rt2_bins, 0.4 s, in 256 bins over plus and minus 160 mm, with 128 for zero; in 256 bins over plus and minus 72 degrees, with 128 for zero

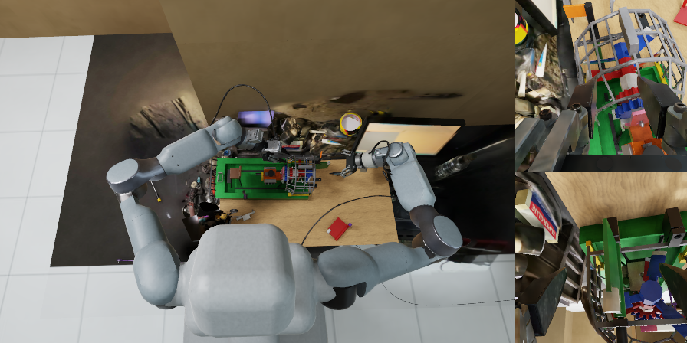R 443 -357 274, 11 69 -71, -99 17 1, 79. L 442 -144 396, -10 -74 -66, -97 21 -8, 34. Camera 60 -28 1460, 29 0 -96, -3 -100 -1

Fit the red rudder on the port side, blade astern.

0 116 117 136 126 131 118 53 117 219 153 148 116 115 166
